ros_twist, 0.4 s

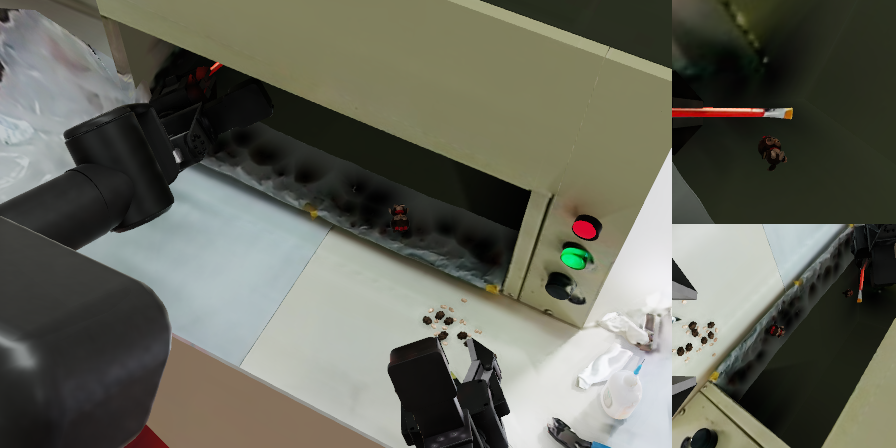R 396 -123 126, 76 41 -50, 61 -72 33, 58. L 659 347 51, 86 36 -37, -12 -56 -82, 6. Camera 6 -209 956, 49 26 -83, 47 -88 0

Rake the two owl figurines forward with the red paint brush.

right_twist: {linear: {x: 0.000, y: 0.000, z: 0.000}, angular: {x: 0.00, y: 0.00, z: 0.00}}
right_gripper: {position: 0.059}
left_twist: {linear: {x: 0.004, y: 0.001, z: -0.010}, angular: {x: 0.01, y: 0.06, z: -0.01}}
left_gripper: {position: 0.000}
